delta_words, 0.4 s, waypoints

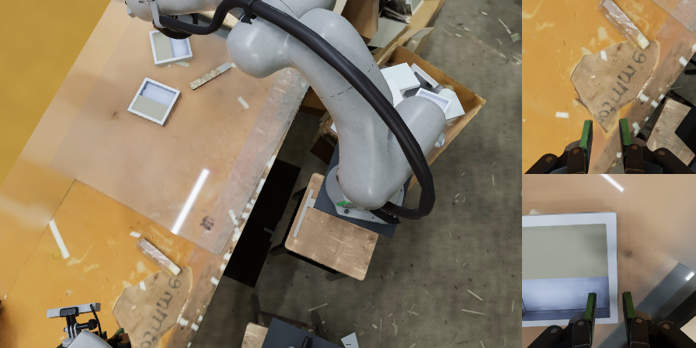R -272 977 722, 1 100 0, -23 0 97, 32. L -307 775 -159, -4 98 19, 98 0 18, 32. Camera 1007, 0 97 23, 100 0 0

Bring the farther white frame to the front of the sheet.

R left 4 down 12 away 3 tipaway 0 open 1 L right 0 tipaway 0 close 1
